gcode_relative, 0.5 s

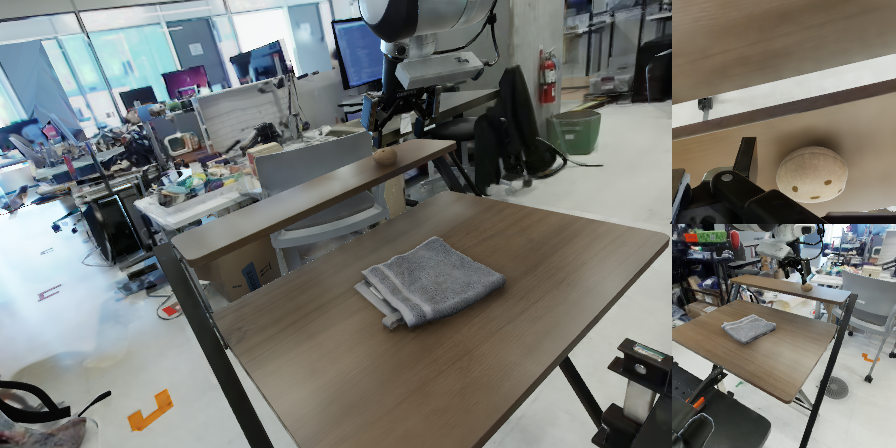R 817 -62 185, 34 -2 -94, 22 97 6, 88. Camera 274 425 361, 79 -45 -40, -56 -80 -21

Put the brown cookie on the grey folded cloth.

G91 G1 X11.5 Y-8.9 Z-1.9 A-1.2 B-1.1 C4.3 S88.6
